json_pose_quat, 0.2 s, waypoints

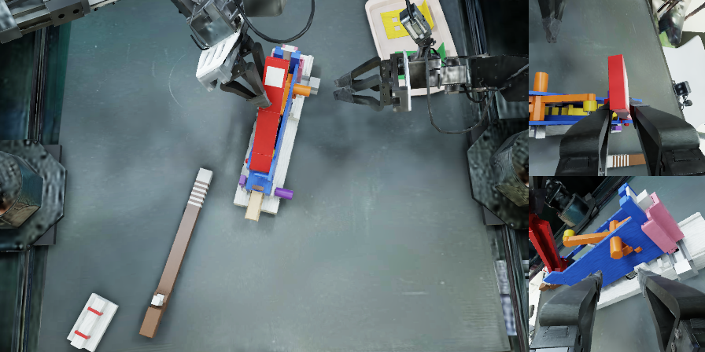R 128 -126 139, 7 97 -24, 74 -21 -65, 31. L 79 0 226, -51 -59 -62, -84 21 50, 9. Camera -199 8 874, 24 0 -97, -4 -100 -1
{"right": {"position": [0.128, -0.126, 0.139], "rotation": [0.554, -0.728, -0.298, -0.272], "gripper": 0.031}, "left": {"position": [0.079, 0.000, 0.226], "rotation": [0.432, 0.628, -0.646, 0.035], "gripper": 0.009}}

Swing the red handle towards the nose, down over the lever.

{"right": {"rotation": [0.555, -0.727, -0.298, -0.273]}, "left": {"position": [0.088, -0.004, 0.218], "rotation": [0.461, 0.630, -0.625, -0.015], "gripper": 0.000}}
